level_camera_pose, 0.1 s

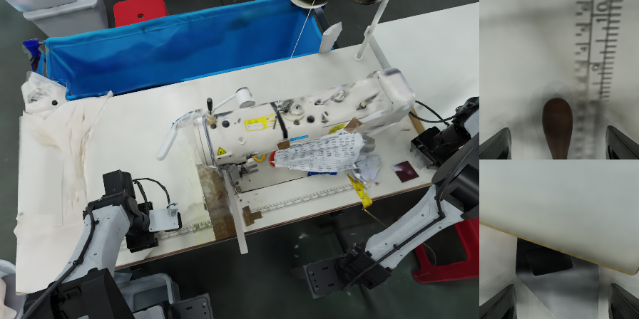R 547 798 326, 5 100 4, 55 0 -83, 63. L -244 792 110, 1 100 -1, 26 -2 -97, 67. Camera 811, 0 93 37, 100 0 0
R637699331505600504555500417063 L439698277501600499526498403067

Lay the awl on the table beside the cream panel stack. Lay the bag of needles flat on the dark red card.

R639697334507600505554500416064 L439694278501600499526499404080
